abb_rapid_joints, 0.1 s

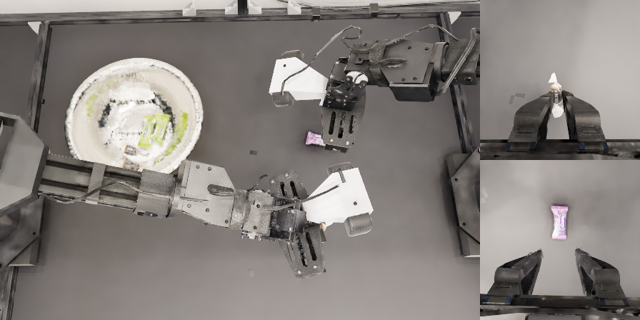R joints -23 7 27 0 58 -10, 135 -160 80, 0 -2 -100, 97 -23 1, 43. L joints -8 30 -8 11 41 -27, -49 -106 101, 6 -48 -87, -98 -21 5, 11. Camera -167 4 787, 33 1 -95, -2 -100 -2
T_ROB_R: MoveAbsJ [-23.1,7.2,27.0,-0.5,57.9,-10.0], vmax, fine, tool0;
T_ROB_R: g_MoveTo 43.4;
T_ROB_L: MoveAbsJ [-7.7,30.1,-8.1,10.7,40.7,-26.8], vmax, fine, tool0;
T_ROB_L: g_MoveTo 10.9;

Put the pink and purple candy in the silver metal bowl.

T_ROB_R: MoveAbsJ [-22.8,10.5,26.9,-0.5,54.8,-9.6], vmax, fine, tool0;
T_ROB_R: g_MoveTo 43.6;
T_ROB_L: MoveAbsJ [-7.1,26.3,-3.1,10.6,39.4,-28.6], vmax, fine, tool0;
T_ROB_L: g_MoveTo 6.7;
